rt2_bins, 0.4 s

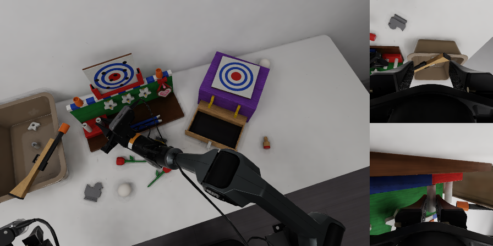R 491 161 65, 74 66 -15, -66 75 1, 15. L 199 331 209, 61 12 -79, -17 99 2, 55. Camera 130 -7 767, 37 -11 -92, -30 -96 0

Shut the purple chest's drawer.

0 128 128 127 125 129 128 179 128 128 128 128 128 128 112
